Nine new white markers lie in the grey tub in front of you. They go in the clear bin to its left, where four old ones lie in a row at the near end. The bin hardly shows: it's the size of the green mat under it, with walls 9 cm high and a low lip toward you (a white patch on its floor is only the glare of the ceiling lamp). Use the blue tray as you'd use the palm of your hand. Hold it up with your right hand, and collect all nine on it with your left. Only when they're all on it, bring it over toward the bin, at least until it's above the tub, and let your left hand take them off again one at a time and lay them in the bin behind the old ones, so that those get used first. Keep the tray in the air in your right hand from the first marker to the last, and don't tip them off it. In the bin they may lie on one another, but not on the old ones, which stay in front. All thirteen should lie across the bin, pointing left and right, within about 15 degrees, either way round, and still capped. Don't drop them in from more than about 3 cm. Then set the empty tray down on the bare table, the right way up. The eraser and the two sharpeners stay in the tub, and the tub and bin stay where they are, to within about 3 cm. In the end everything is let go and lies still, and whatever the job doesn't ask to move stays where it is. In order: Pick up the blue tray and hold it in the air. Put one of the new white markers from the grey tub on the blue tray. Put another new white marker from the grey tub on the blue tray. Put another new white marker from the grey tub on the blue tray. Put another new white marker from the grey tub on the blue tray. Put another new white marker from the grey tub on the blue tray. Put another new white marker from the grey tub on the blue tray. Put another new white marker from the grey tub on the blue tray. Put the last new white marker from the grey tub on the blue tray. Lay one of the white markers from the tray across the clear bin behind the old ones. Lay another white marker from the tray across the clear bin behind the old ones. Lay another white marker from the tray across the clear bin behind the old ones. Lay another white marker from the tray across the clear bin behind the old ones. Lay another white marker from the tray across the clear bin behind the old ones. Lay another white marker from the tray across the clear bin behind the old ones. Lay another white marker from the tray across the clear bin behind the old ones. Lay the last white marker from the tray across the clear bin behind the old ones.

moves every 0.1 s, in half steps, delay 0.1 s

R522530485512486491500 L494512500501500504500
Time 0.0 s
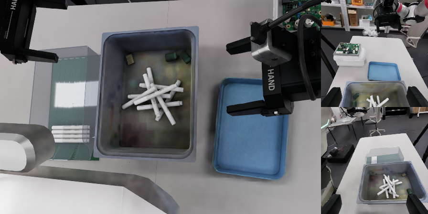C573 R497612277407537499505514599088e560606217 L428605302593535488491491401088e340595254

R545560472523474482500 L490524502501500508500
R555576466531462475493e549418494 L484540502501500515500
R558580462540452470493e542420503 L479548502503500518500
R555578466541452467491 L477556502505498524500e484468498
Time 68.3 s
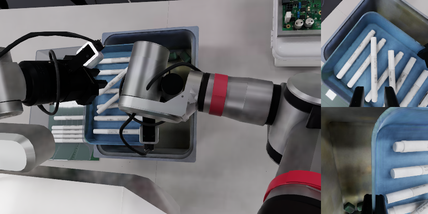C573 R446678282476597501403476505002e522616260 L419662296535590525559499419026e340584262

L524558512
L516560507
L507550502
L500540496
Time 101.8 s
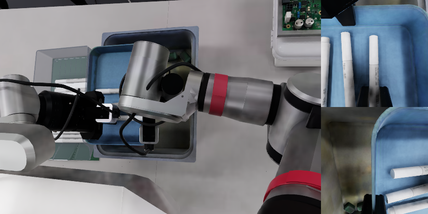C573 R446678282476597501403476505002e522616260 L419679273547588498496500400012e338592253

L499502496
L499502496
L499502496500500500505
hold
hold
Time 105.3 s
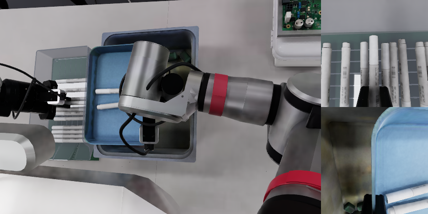C573 R446678282476597501403476505002e522616260 L367707291547588499497500400012e342601250

L500498500500498500509
L502470499
L501444497
L523420498
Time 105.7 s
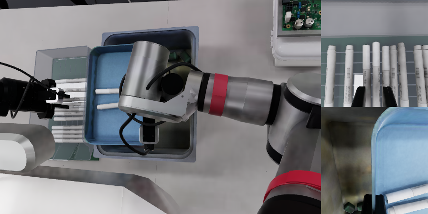C573 R446678282476597501403476505002e522616260 L368703291547588499498500400021e339597250

L547404499
L569404497
L583410498500504500500
L595418497499506498506
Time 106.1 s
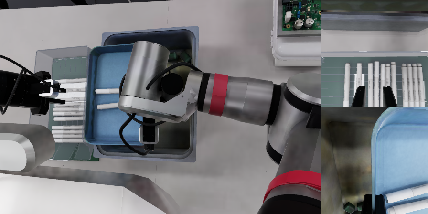C573 R446678282476597501403476505002e522616260 L379684292547588499499500400021e333582251

L599424500500504500506
L603432501502504499505
L608438501
L592460499
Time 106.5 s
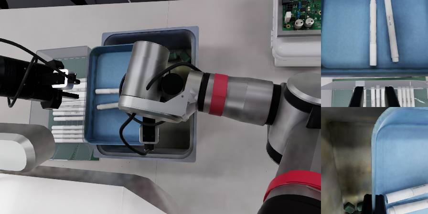C573 R446678282476597501403476505002e522616260 L400668292546589498497500400027e334575256

L578480498
L541494495
L513498495
L500502496
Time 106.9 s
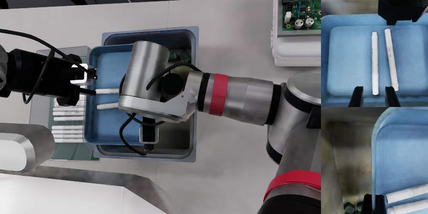C573 R446678282476597501403476505002e522616260 L412664292547588498496500400027e337579261

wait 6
L523520498
L544542498
L541556495
L529560497
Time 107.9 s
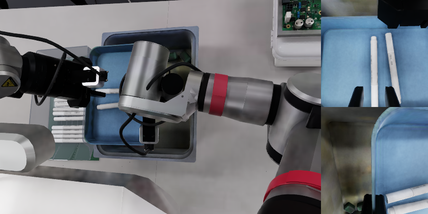C573 R446678282476597501403476505002e522616260 L417670292547588498496500400027e340584262

L514550497
L503540497
L499522498498500501481
L501508497498500501481
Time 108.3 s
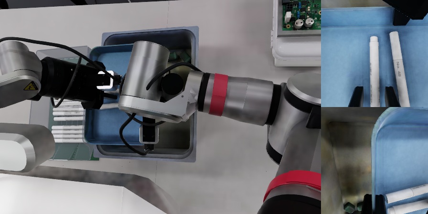C573 R446678282476597501403476505002e522616260 L420679292547588498496500400023e343591263

L500502500500500500490
hold
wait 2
L497466499500498500504
L494430500
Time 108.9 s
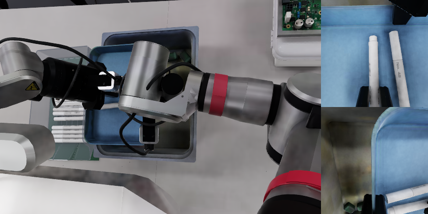C573 R446678282476597501403476505002e522616260 L420679291547588497496499400012e343590263

L468404510
L439396513
L406418517
L387444518
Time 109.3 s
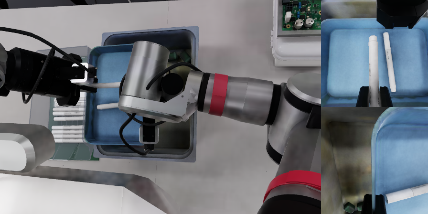C573 R446678282476597501403476505002e522616260 L411660292547588497496499400012e336576260

L374488518
L372518519
L385556514
L400578513498494501500
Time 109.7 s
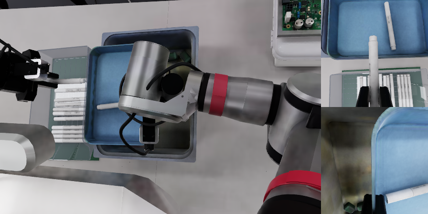C573 R446678282476597501403476505002e522616260 L386659296547588498495501400012e331566253

L425600505
L440614506
L462620502
L475622501
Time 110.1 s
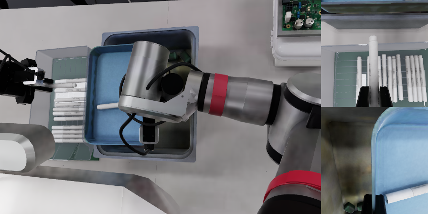C573 R446678282476597501403476505002e522616260 L370681298547588499497500400012e333581252

L489610498
L497594499
L501568502
L504548505
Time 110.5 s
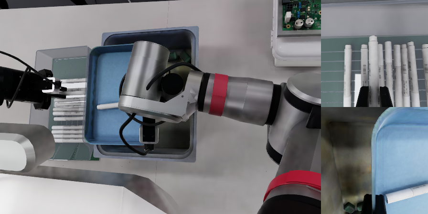C573 R446678282476597501403476505002e522616260 L367703297547588498497499400012e342599254

L503522507
L504504505
L500498504
L501498504
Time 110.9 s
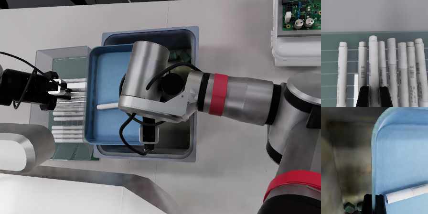C573 R446678282476597501403476505002e522616260 L367707298547588498497499400012e347604256

L501496504
hold
hold
hold
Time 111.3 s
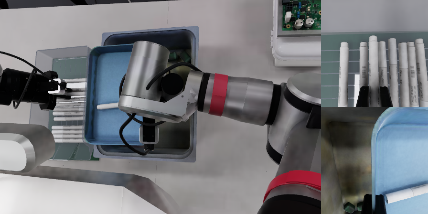C573 R446678282476597501403476505002e522616260 L367707298547588498497499400012e347604256

hold
L500500500500498500514
L500498500500498500508
L503468497
L506440493
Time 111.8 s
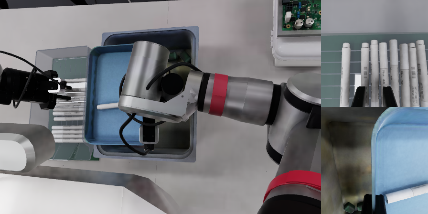C573 R446678282476597501403476505002e522616260 L368705299547588499498499400021e345602255

L534418483
L562404472
L580404463500498500500
L586410461500494500500
